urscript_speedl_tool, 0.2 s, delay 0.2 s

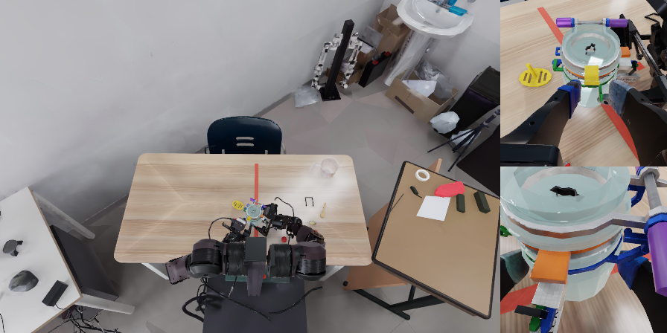R 29 1292 490, -88 35 33, 36 0 93, 83. L -7 1229 444, 49 37 79, 85 -1 -52, 28. Camera 1337, 0 86 51, 100 0 0

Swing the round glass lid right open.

speedl(in_tool([0.000, 0.000, 0.000, 0.00, 0.00, 0.00]), a=5) # right
rq_move(137) # right
speedl(in_tool([0.001, 0.002, 0.001, 0.00, 0.00, 0.00]), a=5) # left
rq_move(196) # left
